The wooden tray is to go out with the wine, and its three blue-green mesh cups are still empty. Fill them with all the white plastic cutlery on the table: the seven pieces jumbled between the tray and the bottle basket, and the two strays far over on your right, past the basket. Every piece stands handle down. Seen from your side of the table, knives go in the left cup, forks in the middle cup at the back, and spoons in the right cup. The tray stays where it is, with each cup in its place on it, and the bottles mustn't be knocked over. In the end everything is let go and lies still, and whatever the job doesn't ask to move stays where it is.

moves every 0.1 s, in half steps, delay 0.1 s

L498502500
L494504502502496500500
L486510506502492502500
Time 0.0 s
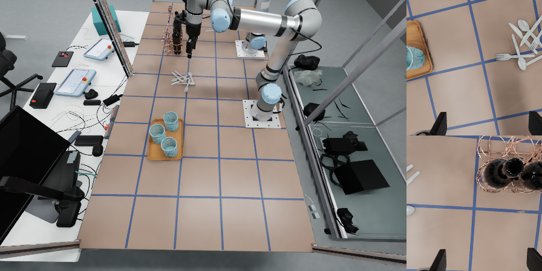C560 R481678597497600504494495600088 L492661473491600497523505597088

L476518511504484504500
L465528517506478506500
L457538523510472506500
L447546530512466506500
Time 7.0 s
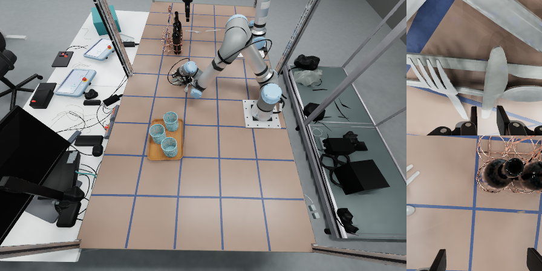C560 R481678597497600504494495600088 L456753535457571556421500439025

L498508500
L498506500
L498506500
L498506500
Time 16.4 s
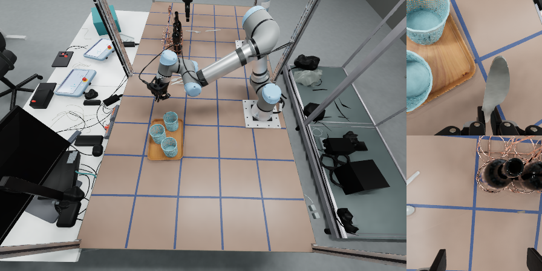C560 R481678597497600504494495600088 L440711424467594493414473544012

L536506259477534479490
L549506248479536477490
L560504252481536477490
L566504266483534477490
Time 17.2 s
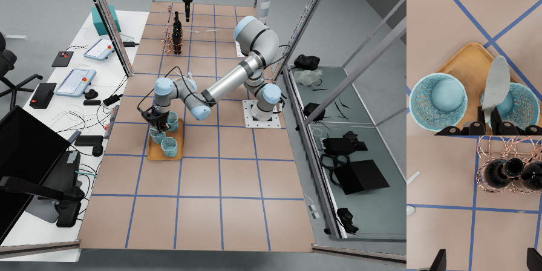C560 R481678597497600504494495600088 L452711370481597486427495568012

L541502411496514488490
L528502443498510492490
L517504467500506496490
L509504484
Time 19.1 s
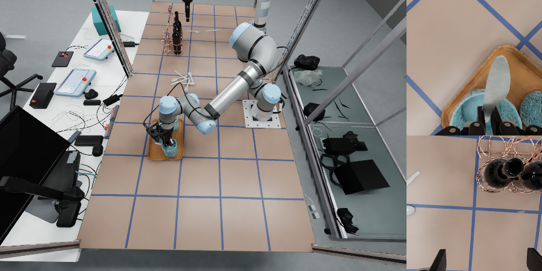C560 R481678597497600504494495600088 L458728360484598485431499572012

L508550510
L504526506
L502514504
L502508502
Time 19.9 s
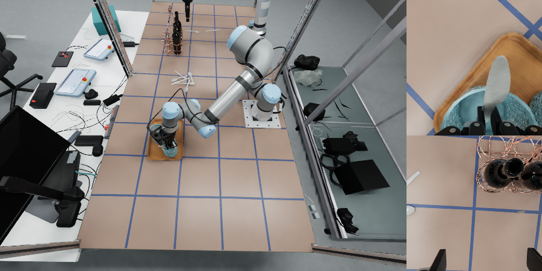C560 R481678597497600504494495600088 L459735361484598485431499572012

hold
L500498498500500500517
L500498498500500500517
L500498500500500500517
L500498500500498500517
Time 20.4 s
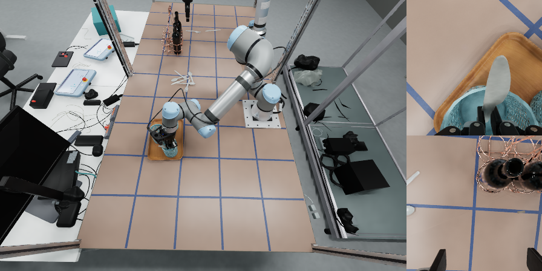C560 R481678597497600504494495600088 L459735361484598485431500572019

L506450506500498500508
L514404514
L512378554502486508500
L509370594507474518500
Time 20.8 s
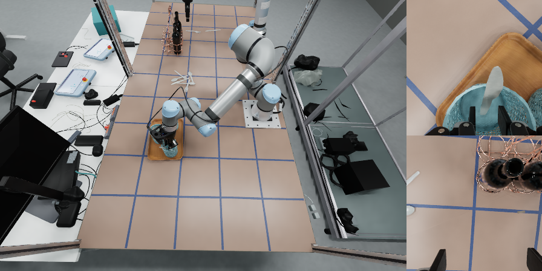C560 R481678597497600504494495600088 L460729362484598485430500572028

L506374628513462526500
L504410612513466522500
L502414624517462523500
L501440592513472518500
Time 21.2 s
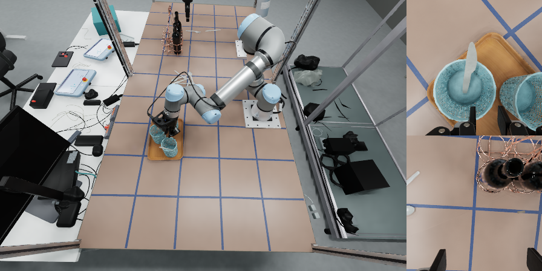C560 R481678597497600504494495600088 L461715375478597486421490561028

L500460566510480512500
L501476540506490508500
L501488522504496504500
L500496512
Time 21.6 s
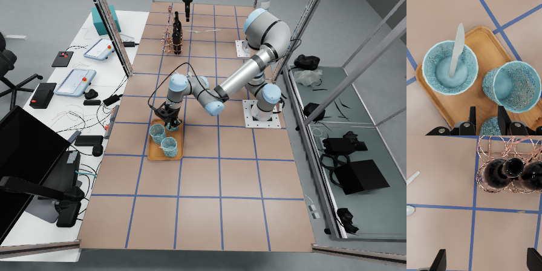C560 R481678597497600504494495600088 L461710382474596488417484554028

L500498508
L500500506
hold
hold
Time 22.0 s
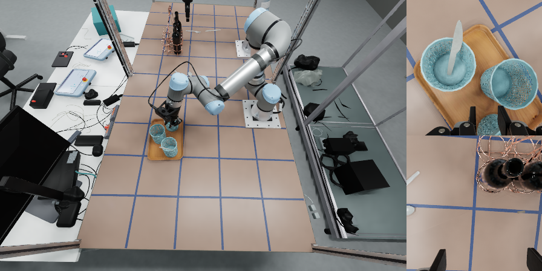C560 R481678597497600504494495600088 L461709384474596489417483553028

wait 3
L498502500
L492504506500496502500
L485508519502494504500
L475514533504488506500
L468522549508484508500
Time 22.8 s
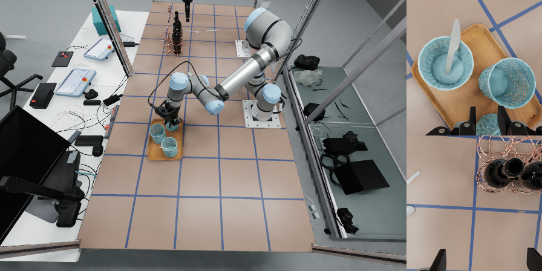C560 R481678597497600504494495600088 L460710385473596489417482552028

L458528565510480510500
L451532582514478514500
L445538598517474515500
L440542616521472515500
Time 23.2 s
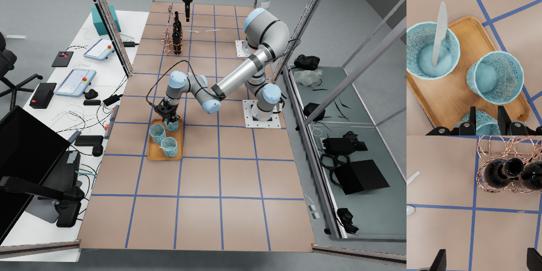C560 R481678597497600504494495600088 L455713393469595491414476544028

L436544630523468517500
L437548646527466517500
L437550660531462517500
L440552674535460519500
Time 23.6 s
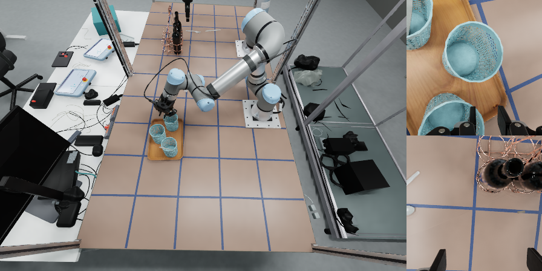C560 R481678597497600504494495600088 L447718409463593495411466530028

L444554686537460517500
L451556698541458517500
L459556708543458515500
L467556715547458514500
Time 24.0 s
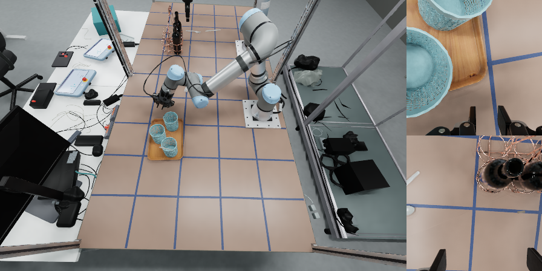C560 R481678597497600504494495600088 L441724431457590503410457508028

L478556723548458512500
L488554727550458508500
L500552730552460506500
L512550730554460504500
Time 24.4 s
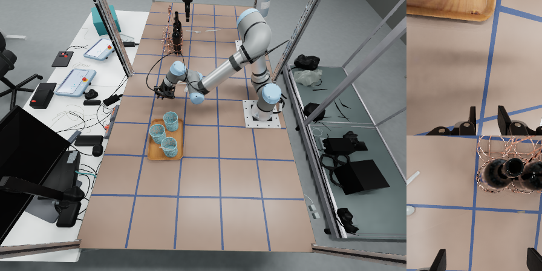C560 R481678597497600504494495600088 L438731458451586512413453483028

L522550727554462502500
L534548725556464498500
L543544719556466496500
L551542712554468492500
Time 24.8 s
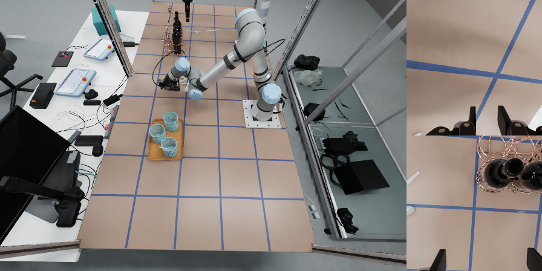C560 R481678597497600504494495600088 L440736485447582523418459460028

L559540702554470490500
L565536692552472488500
L570534680550474488500
L572530666546476486500
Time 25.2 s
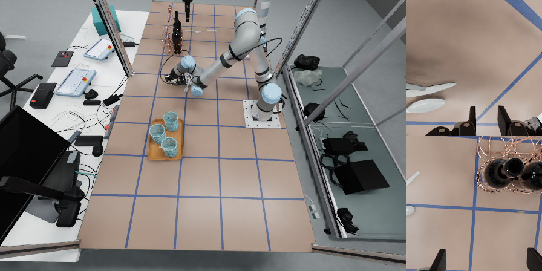C560 R481678597497600504494495600088 L447741510447577534423473442028

L571528652542478487500
L571524636538482487500
L566522620534484487500
L560518604530486487500
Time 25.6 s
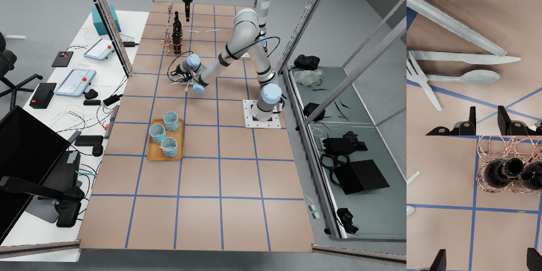C560 R481678597497600504494495600088 L456744527447573543428487432028

L553516586526488489500
L542512567520490489500
L532510547516494493500
L521508529510496496500
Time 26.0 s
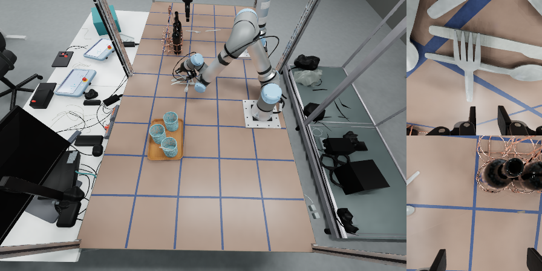C560 R481678597497600504494495600088 L461745537448571547430497428028

L513506518506498498500
L506504510
L504502506
hold
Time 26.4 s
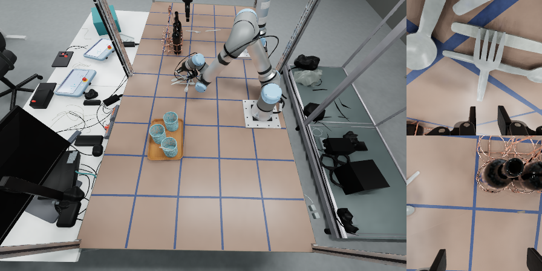C560 R481678597497600504494495600088 L463745539448571549431500428028

hold
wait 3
L500518498500502500500
L502552500500508500500
L504568500500510500500
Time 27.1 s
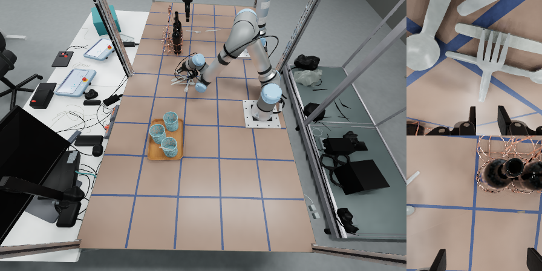C560 R481678597497600504494495600088 L463747540449571549431500428028

L502560498500508500500
L500540498
L498522498
L498510498
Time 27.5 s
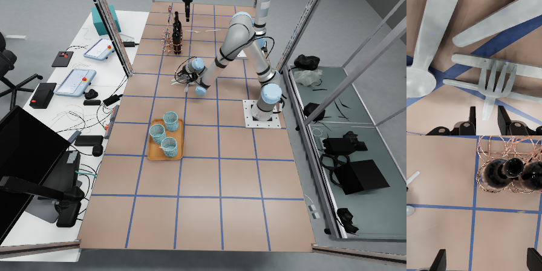C560 R481678597497600504494495600088 L464754540451571551428500430028

L496502498
L496500498
L496498498
hold
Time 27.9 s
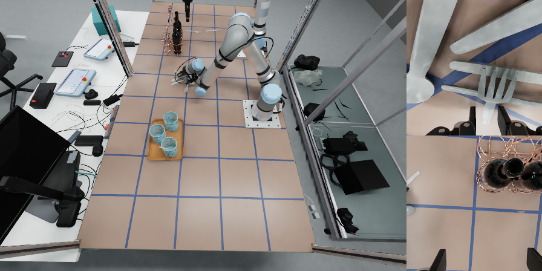C560 R481678597497600504494495600088 L464755540451571551428500430028

hold
hold
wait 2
L500500500500500500473
L500500500500500498473
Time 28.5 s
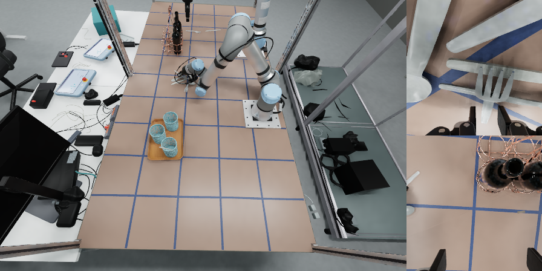C560 R481678597497600504494495600088 L464754540451570551428500430028

L500500500500500500473
hold
L500474500500500500486
L500450500500500500491
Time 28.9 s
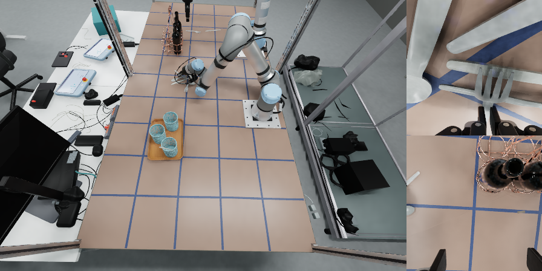C560 R481678597497600504494495600088 L464754540451571551428500430010

L497426482484504505491
L497412462468508509491
L497430462468508509491
L499450470474506507491
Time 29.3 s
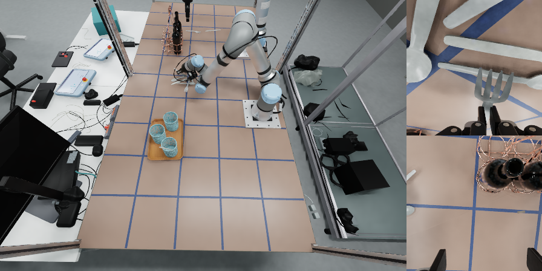C560 R481678597497600504494495600088 L463745537450573547427494432010

L501472482484504505491
L502486490492502502491
L502494496
hold
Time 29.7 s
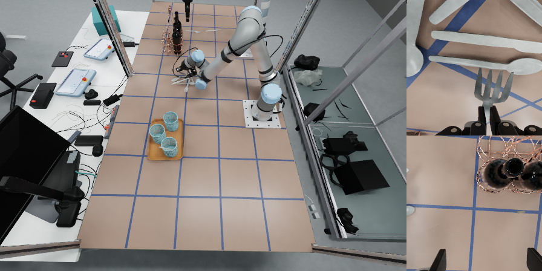C560 R481678597497600504494495600088 L463742535450575543426488434010

hold
hold
hold
hold
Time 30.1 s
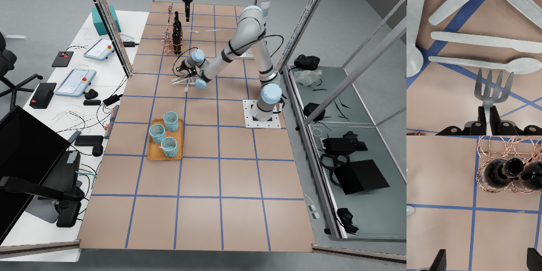C560 R481678597497600504494495600088 L463742535449575543426488434010

hold
L496502496
L485500484496500500491
L469500465490502502491
L446498440482506503491
L425494413474508505491
L406490385466510505491
L393484358460514505491
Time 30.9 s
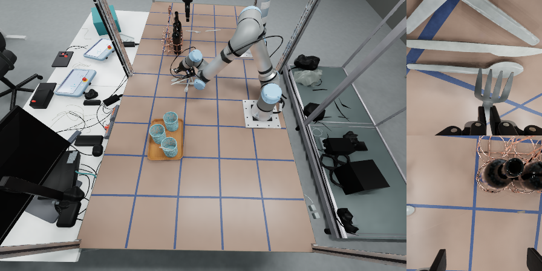C560 R481678597497600504494495600088 L456742527450578538425482437010

L382480330454516504491
L377474304448520502491
L378466280444524498491
L384460258442528494491
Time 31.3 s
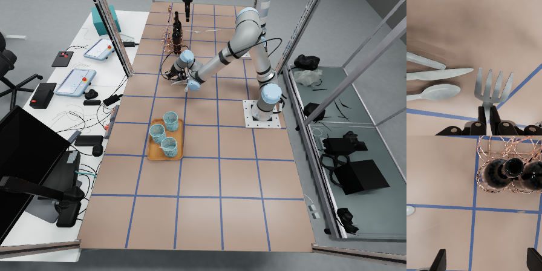C560 R481678597497600504494495600088 L442740507451583525421469447010

L413466307456522496491
L423460295454524492491
L432452278454526488491
L439442248449532484491
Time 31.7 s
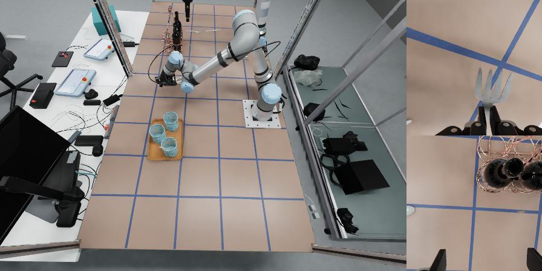C560 R481678597497600504494495600088 L431736481455589512415462463010

L455450295459526485491
L467444281459528481491
L480438271459530477491
L491428248459534473491
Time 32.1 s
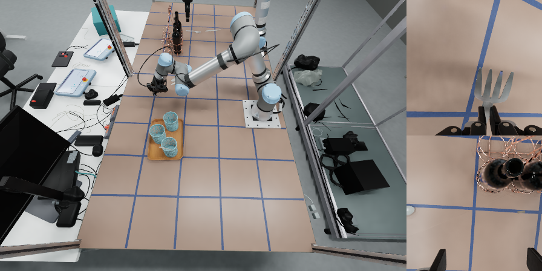C560 R481678597497600504494495600088 L426730455463593500409463481010

L497440298467528477491
L509434292469530475491
L521428289471532473491
L534420279471534469491
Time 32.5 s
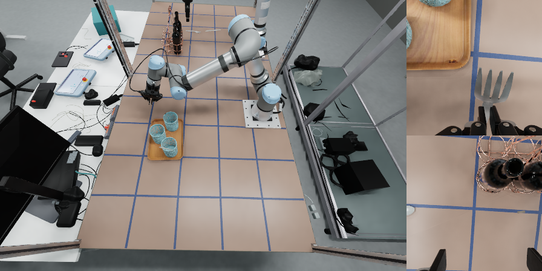C560 R481678597497600504494495600088 L426722428472596491404472498010

L546416274473536467491
L555414284475536467491
L559418302479534467491
L560424326483530471491
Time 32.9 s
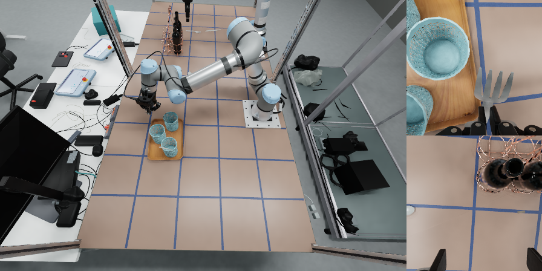C560 R481678597497600504494495600088 L431713402483597483402486515010

L557434354487526472491
L548446384489520478491
L537460417493516484491
L524472447496510490491
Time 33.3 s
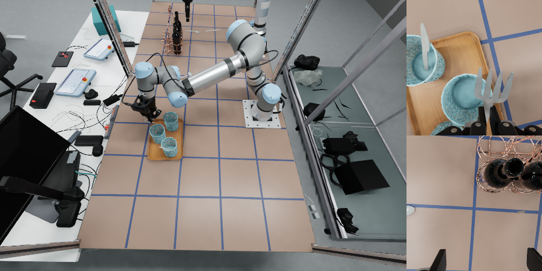C560 R481678597497600504494495600088 L438706385492598479403498525010

L515482469498506494491
L507488484
L504492490
L502494494
